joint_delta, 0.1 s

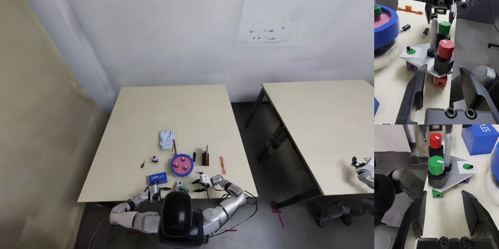R joints -70 -69 108 6 70 -38 55, 207 -70 69, -15 93 -34, 99 14 -5, 44. L joints -22 81 -70 -8 -54 -44 -37, 173 80 70, 17 -97 -19, -98 -18 3, 42. Camera -65 -41 1072, 62 1 -79, 0 -100 -2

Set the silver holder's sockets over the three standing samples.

R492500503463481509475501 L501503500506494495489501
